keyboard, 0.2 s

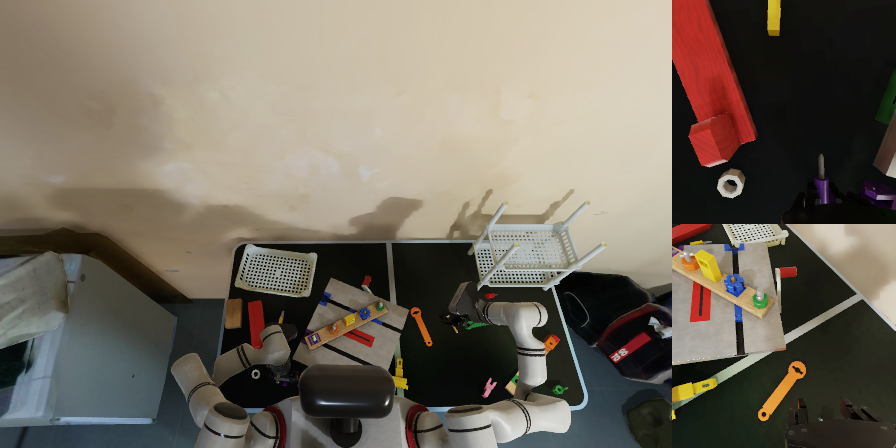R 353 1175 357, -32 90 30, 53 -9 84, 43. L -165 1313 169, -2 99 -17, 99 0 -11, 15. Camera 1329, 0 87 50, 100 0 0

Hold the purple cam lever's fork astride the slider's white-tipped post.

L> x15
